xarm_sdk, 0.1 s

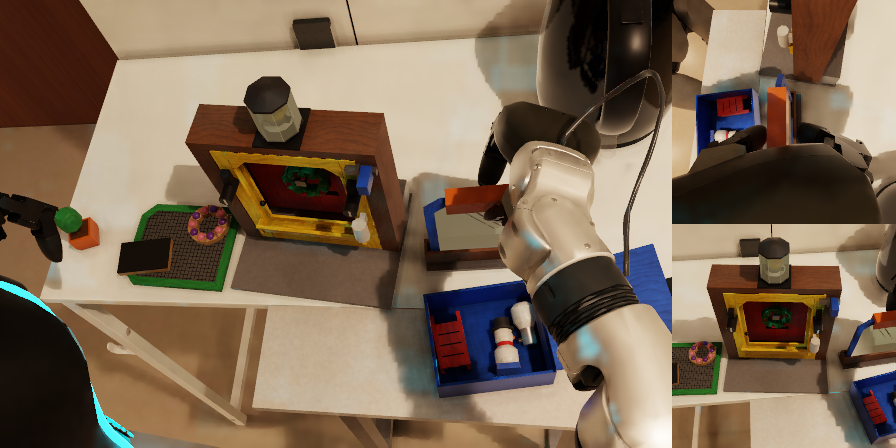R 361 -161 133, -16 49 -86, 98 19 -7, 29, tips -30 64 127, -27 101 122, -56 44 54. L 212 268 169, -15 -32 -94, 92 -40 -1, 33, tips 7 64 131, 4 104 134, 43 41 59. Camera 22 -196 708, 44 27 -86, 21 -96 -20
right.set_servo_cartesian([361.3, -160.5, 132.7, -175.0, -30.5, 98.2])
right.set_gripper_position(260)
right.move_thumb(-30.2, 64.1, 127.1)
right.move_index(-26.9, 100.6, 122.1)
right.move_middle(-56.1, 44.4, 54.1)
left.set_servo_cartesian([211.8, 268.1, 169.1, -179.2, 20.6, 66.7])
left.set_gripper_position(284)
left.move_thumb(7.4, 64.0, 131.5)
left.move_index(3.9, 103.9, 134.4)
left.move_middle(43.0, 41.0, 58.7)

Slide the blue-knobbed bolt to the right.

right.set_servo_cartesian([364.6, -159.8, 137.8, -176.6, -30.2, 99.0])
right.set_gripper_position(334)
right.move_thumb(-30.2, 64.0, 127.1)
right.move_index(-26.8, 100.5, 122.0)
right.move_middle(-56.0, 44.4, 53.8)
left.set_servo_cartesian([211.9, 268.3, 169.1, -179.2, 20.6, 66.7])
left.set_gripper_position(272)
left.move_thumb(7.4, 64.3, 131.4)
left.move_index(3.7, 103.3, 134.2)
